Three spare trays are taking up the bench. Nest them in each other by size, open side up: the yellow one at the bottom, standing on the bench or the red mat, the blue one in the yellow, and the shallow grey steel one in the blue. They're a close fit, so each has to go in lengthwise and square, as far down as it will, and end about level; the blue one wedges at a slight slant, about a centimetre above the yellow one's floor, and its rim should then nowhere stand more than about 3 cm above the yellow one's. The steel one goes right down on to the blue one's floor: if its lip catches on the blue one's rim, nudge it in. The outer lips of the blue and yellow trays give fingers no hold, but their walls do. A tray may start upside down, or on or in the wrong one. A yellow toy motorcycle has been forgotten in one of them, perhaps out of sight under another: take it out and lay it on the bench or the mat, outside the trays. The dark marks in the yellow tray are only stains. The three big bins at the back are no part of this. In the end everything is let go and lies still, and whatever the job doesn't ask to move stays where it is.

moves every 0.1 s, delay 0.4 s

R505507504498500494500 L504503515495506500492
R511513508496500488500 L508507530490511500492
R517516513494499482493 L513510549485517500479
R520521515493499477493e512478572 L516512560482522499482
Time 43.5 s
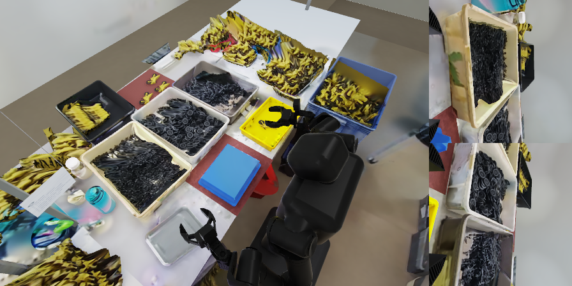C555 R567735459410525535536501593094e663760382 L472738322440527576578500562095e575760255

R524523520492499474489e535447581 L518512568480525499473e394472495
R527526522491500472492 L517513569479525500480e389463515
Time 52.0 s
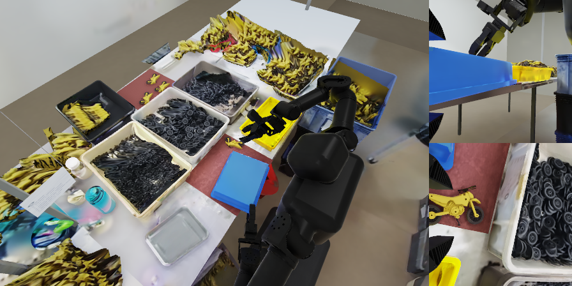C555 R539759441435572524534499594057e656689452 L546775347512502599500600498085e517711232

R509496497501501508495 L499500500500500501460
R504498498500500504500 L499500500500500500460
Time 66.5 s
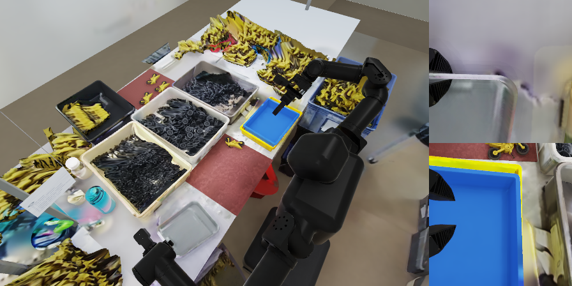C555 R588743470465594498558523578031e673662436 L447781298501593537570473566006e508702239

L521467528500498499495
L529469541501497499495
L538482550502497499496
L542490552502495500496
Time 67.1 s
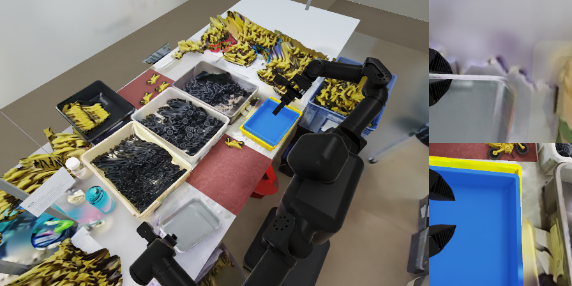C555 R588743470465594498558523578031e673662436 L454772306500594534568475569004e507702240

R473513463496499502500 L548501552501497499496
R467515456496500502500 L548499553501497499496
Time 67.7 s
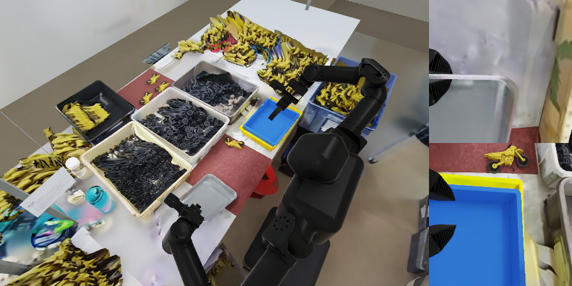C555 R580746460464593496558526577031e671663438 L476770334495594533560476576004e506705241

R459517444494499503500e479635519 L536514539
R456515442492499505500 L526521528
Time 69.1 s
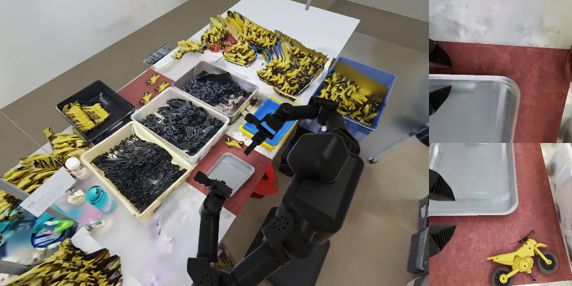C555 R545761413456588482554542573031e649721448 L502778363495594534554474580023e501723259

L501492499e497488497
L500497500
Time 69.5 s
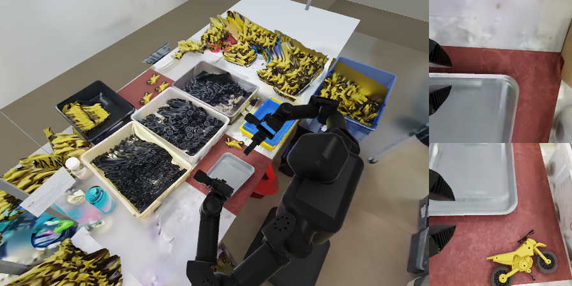C555 R544761413456588482554542573031e649720449 L503770360494594535554474580023e501718256

L502499501
L502499501
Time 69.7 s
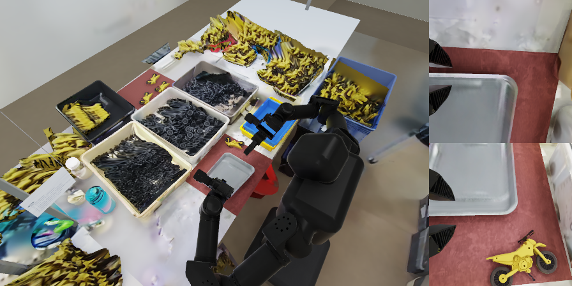C555 R544761413456588482554542573031e649720449 L502768360494594535555474580023e500716256

hold
hold
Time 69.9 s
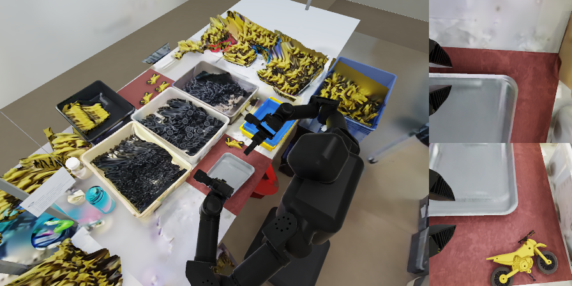C555 R544761413456588482554542573031e649720449 L502768360494594535555474580023e500716255

hold
hold
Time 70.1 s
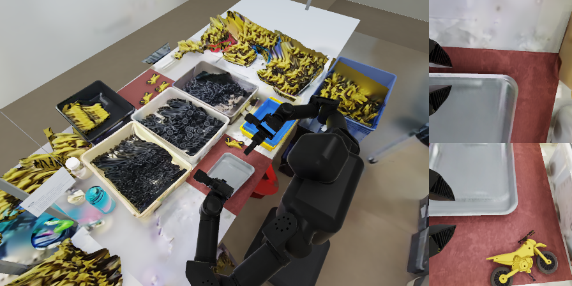C555 R544761413456588482554542573031e649720449 L503768360494594535554474580023e500716255

R493514498500500501500 L495491491500503502500
R485528496 L490483482501507505500
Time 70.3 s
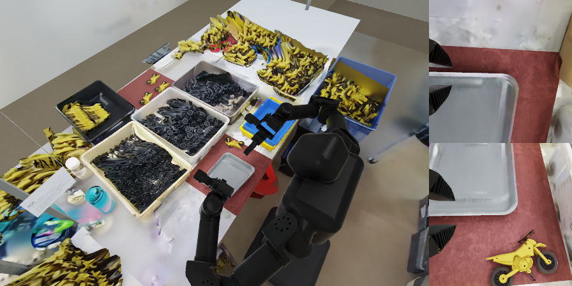C555 R544761413456588482554542573031e649720449 L503768360495594535554473580023e500716255

R483538492 L482472472503511509510
R482539492 L480467466504514510510
R486531493e488512496 L476462461504515511514
R491523494e492506498 L474461460504515511509
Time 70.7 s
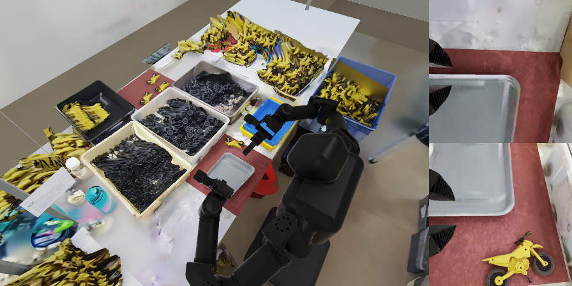C555 R542764413455588483553542574031e647722448 L502766357494593535557474578023e501714253

R494513499500500500469 L475466465503512510510
R497508499500500500469 L479471470502510509507
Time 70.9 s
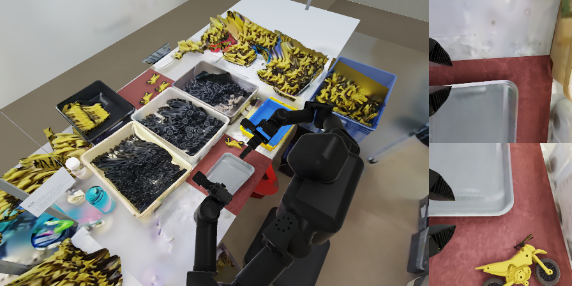C555 R537773411455587483553542574031e643728447 L498759350492592539568476569029e504705245

R499503500500500500478 L486480479501507507506
R500500499 L488485485501504505500
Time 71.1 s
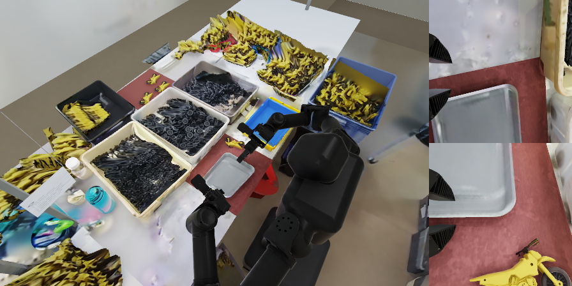C555 R535778410455588482553542573031e641730446 L494751342491590544578479559036e508698238

L495493493501503502500
L496497497
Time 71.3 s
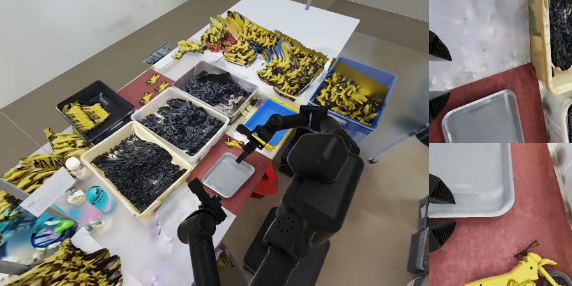C555 R534779410455587482553542573013e641730446 L491747337490589545582482554040e511694234

hold
hold
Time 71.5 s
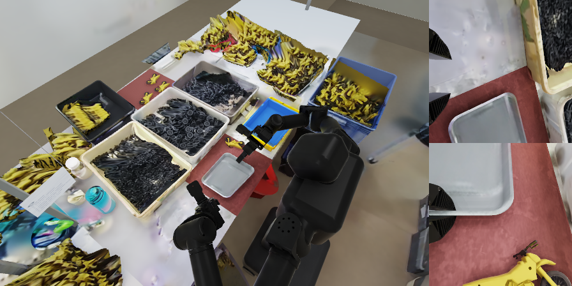C555 R534780410455587482553542574005e641731446 L489743333488588547585485550043e514690232

hold
hold
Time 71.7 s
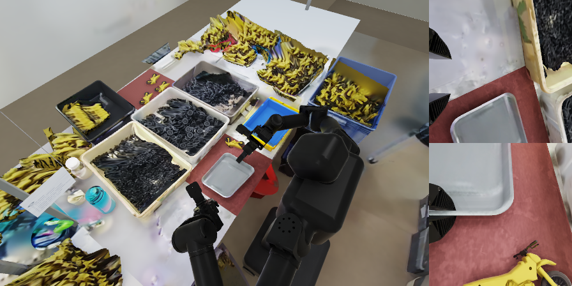C555 R534780410455587482553542574005e641731446 L488742332488587548586485549044e515689231

hold
hold
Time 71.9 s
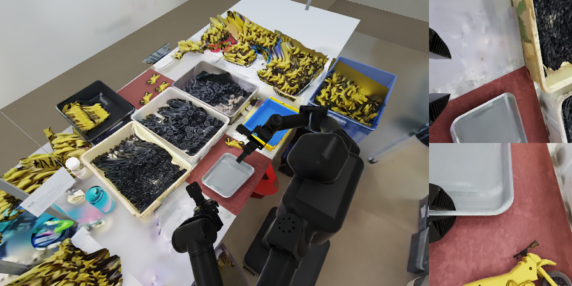C555 R534780410455587482553542573005e641731446 L488742332488587548586485549044e515689231

R505484504
R509468509
R513449522502500501496
R518441530503500500496
R526447542504500500496e529442514
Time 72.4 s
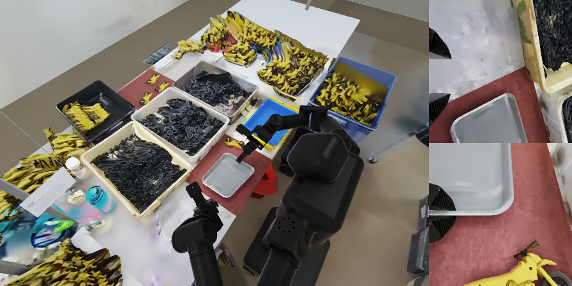C555 R536778410456588481554542573005e641729446 L488742332488587547586486549044e515689231

R533456549503499500496e538436507
R541473558504500499496
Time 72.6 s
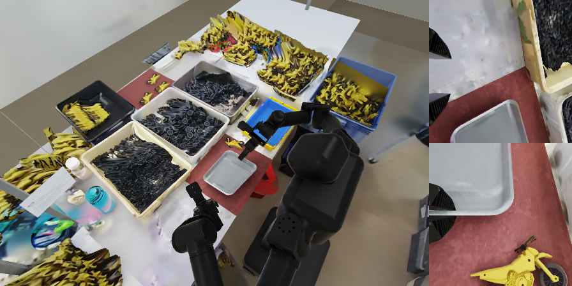C555 R539769413457588481554542573005e644724449 L488742332488587547586486549044e515689231

R542485560504501499496
R544493560503502498496
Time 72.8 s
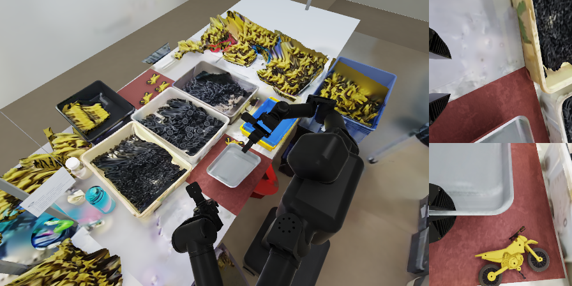C555 R542761418457589482554541574005e647716451 L488742332488587547586486549044e515689231

R544495560503501498496
R544496561503501498496
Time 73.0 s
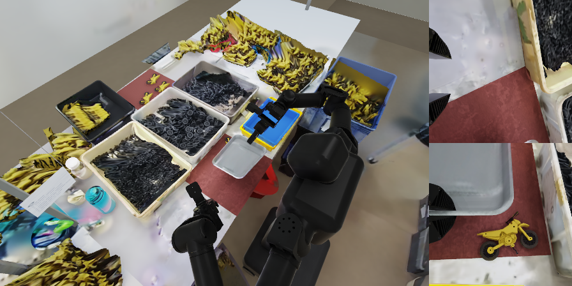C555 R552752431458589483553539576005e657701451 L488742332488587547586486549044e515689231

R544495560503501498496
R544495560503502498496
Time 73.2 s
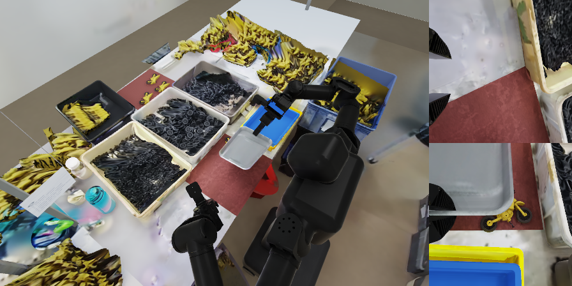C555 R559751440459590484553537576005e662694450 L488742332488587547586486549044e515689231

R543495560503502498496e501503500
R542496560503501497496e496509503
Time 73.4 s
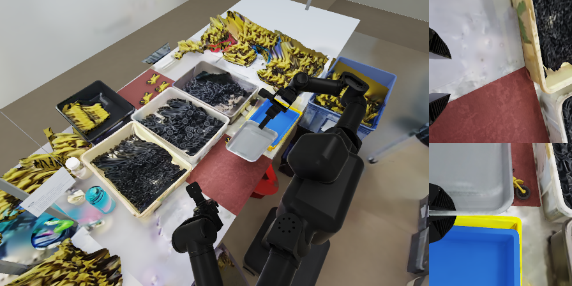C555 R570750454461591486553535577005e667686447 L488742332488587547586486549044e515689231

R539496558503500498496
R533495551503501499496
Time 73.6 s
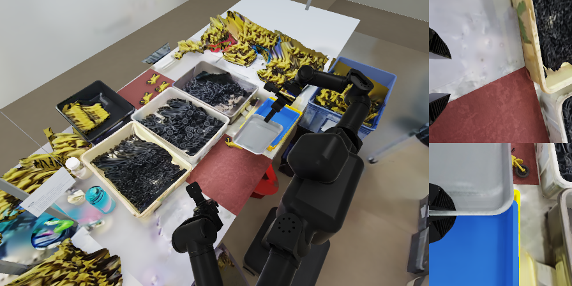C555 R580750466462592488554532578005e669684446 L488742332488587547586486549044e515689231

R531496545503500499496
R524498532503500498496
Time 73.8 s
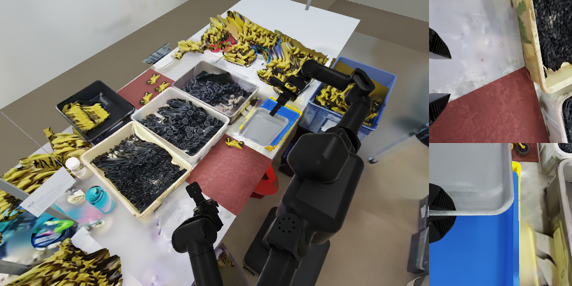C555 R587750476465593490555529578005e669685446 L488742332488587547586486549044e515689231

R516499521
R507499510
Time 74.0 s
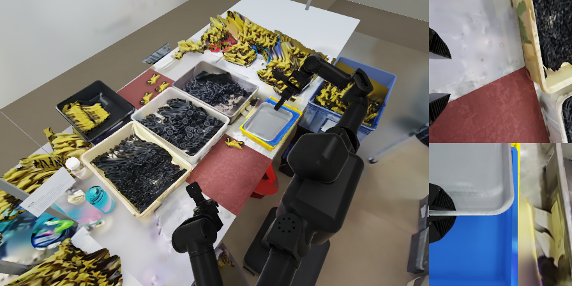C555 R597750489466594492555526579005e667686447 L488742332488587547586486549044e515689231

R500499503
R498499500
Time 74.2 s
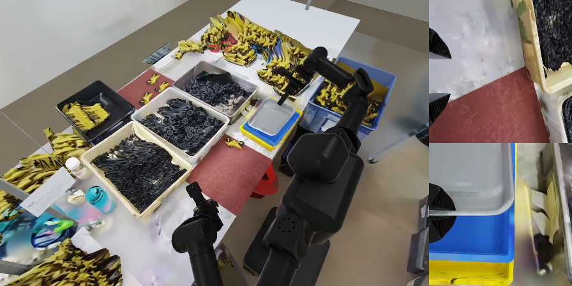C555 R602750497468594495556524579005e667685447 L488742332488587547586486549044e515689231

hold
hold
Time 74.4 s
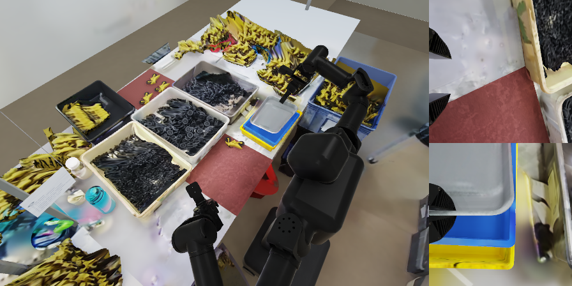C555 R605750499468595495556523579005e667685447 L488742332488587547586486549044e515689231

hold
hold
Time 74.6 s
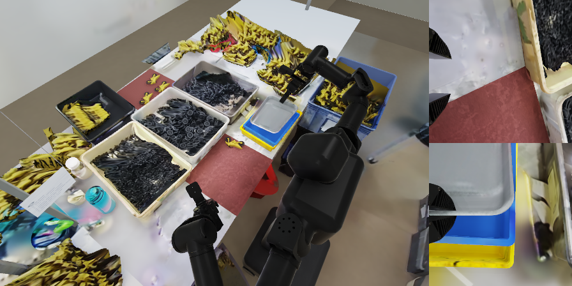C555 R604750499468595495556523580005e667685447 L488742332488587547586486549044e515689231

hold
R501509502502500498496
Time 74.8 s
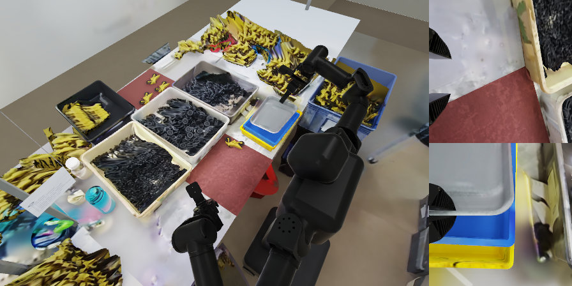C555 R604750499468595495556523580005e667685447 L488742332488587547586486549044e515689231

R502518503504499497496
R502522500503499497496
R503520499
R502518500
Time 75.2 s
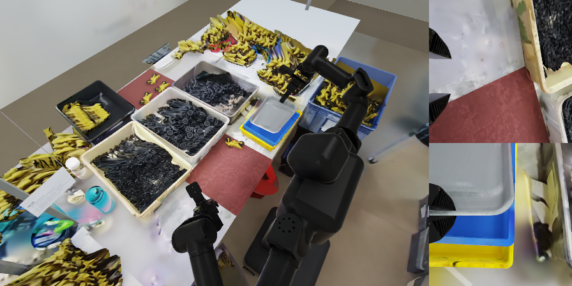C555 R604750500468595497556522580005e667685447 L488742332488587547586486549044e515689231

R502518500
R502517499
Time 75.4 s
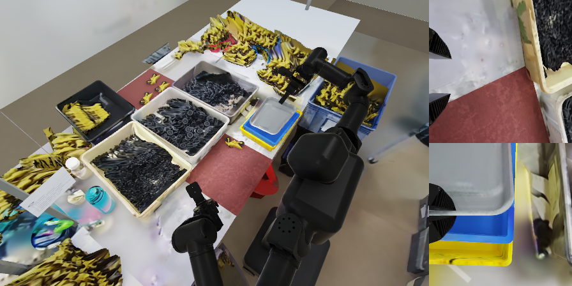C555 R604755500470595499556518581005e668685446 L488742332488587547586486549044e515689231

R503516500
R502509500
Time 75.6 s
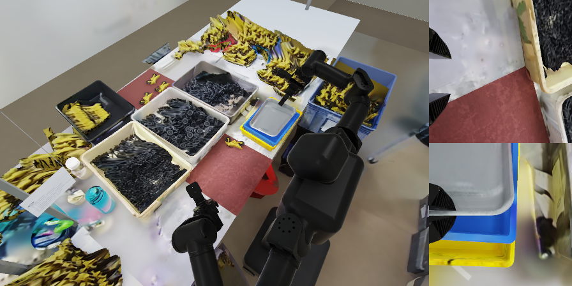C555 R604758500471596499556518581005e668685446 L488742332488587547586486549044e515689231

R501504499
hold
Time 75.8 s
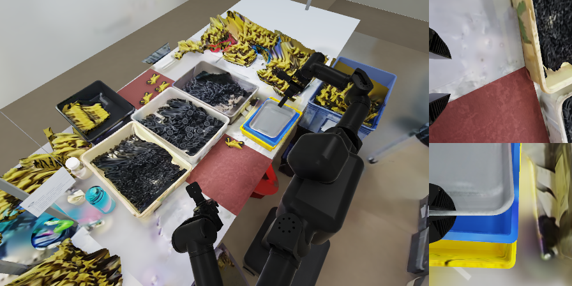C555 R605762500471596499556518581005e668685446 L488742332488587547586486549044e515689231

hold
hold
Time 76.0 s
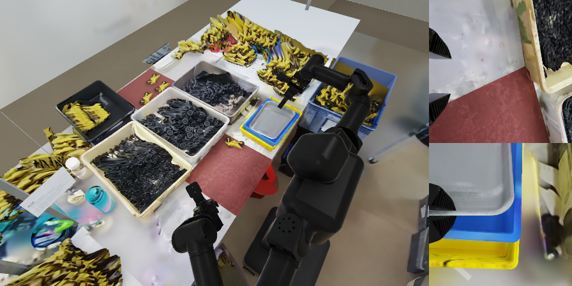C555 R605764500471596499556518581005e669685446 L488742332488587547586486549044e515689231

hold
R498499497500500500514
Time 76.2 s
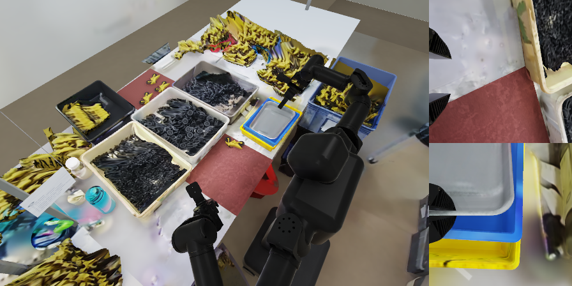C555 R605764500471596499556518581005e669685446 L488742332488587547586486549044e515689231

R497498495500500500514
R498498497500500500512
R500499499500500499505
R505486499
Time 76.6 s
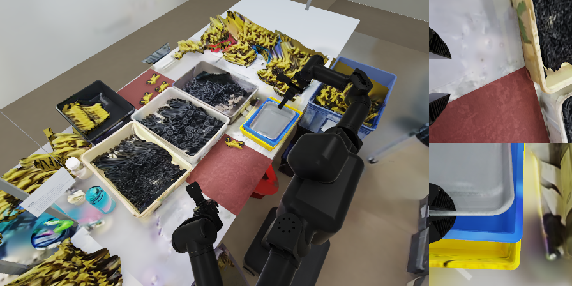C555 R605764500471596499556518581006e669685446 L488742332488587547586486549044e515689231

R508471499
R506456487503502497512
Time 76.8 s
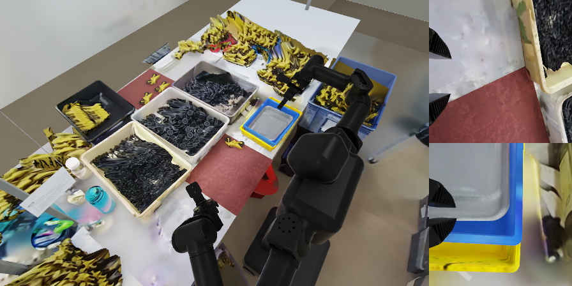C555 R604763499471596499556518581016e669685446 L488742332488587547586486549044e515689231

R503450474504503495512
R498453469504503495519
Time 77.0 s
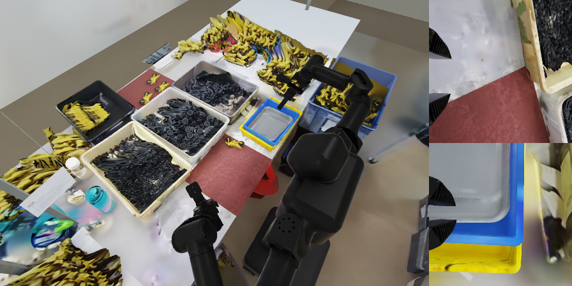C555 R605763499471596498556518581017e669684446 L488742332488587547586486549044e515689231

R499461470503504494514
R500475475502503494514e499443480
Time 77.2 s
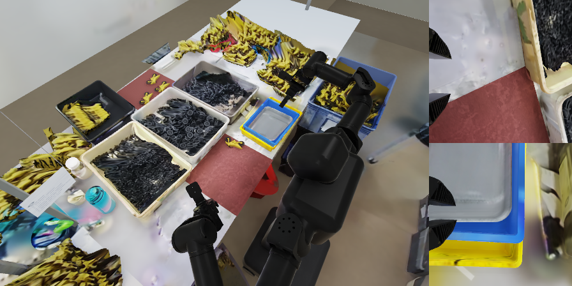C555 R607756497473596499557517580019e670682445 L488742332488587547586486549044e515689231

R501482484502502494508e495444479
R503495490501500495505
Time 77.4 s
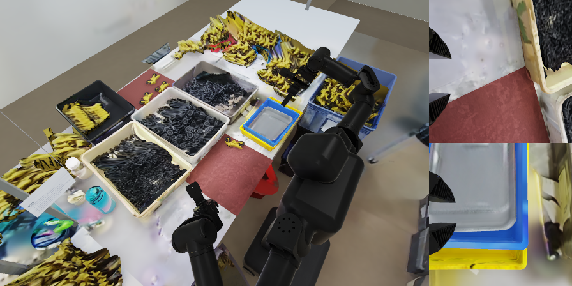C555 R606743490476597503560512579030e671677443 L488742332488587547586486549044e515689231

R503502497
R502502500
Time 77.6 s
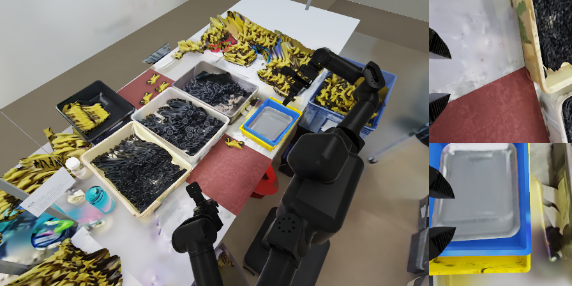C555 R605737485479598505563510577040e672667439 L488742332488587547586486549044e515689231

hold
hold
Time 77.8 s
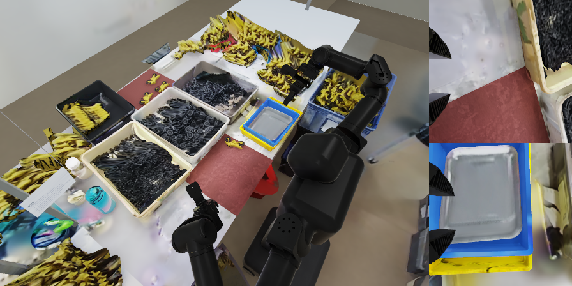C555 R605735482482598506564507577044e671660437 L488742332488587547586486549044e515689231

hold
hold
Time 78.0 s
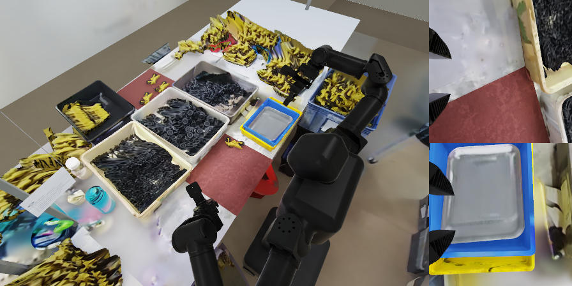C555 R606736482483598506564507577044e671660436 L488742332488587547586486549044e515689231

hold
hold
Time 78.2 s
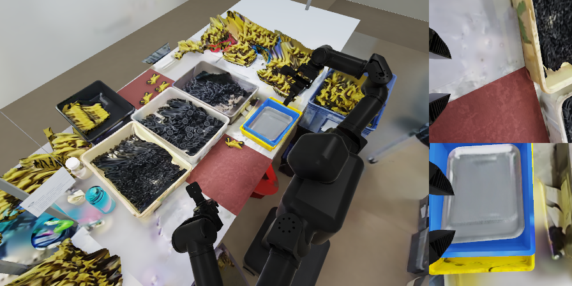C555 R606736482483598506564507577044e671660436 L488742332488587547586486549044e515689231

hold
hold
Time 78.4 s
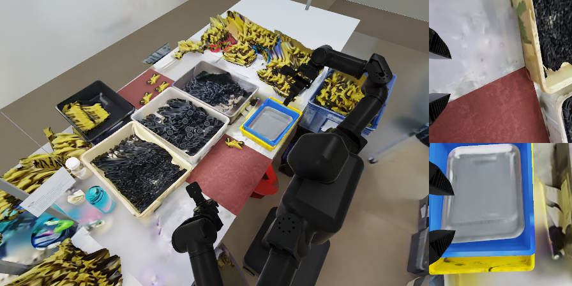C555 R606736482483598506564507577044e671660436 L488742332488587547586486549044e515689231

hold
hold
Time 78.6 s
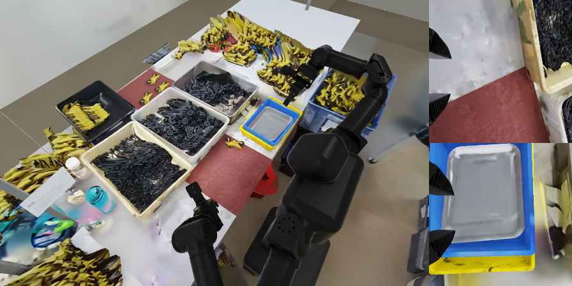C555 R606736482483598506564507577044e671660436 L488742332488587547586486549044e515689231

hold
hold
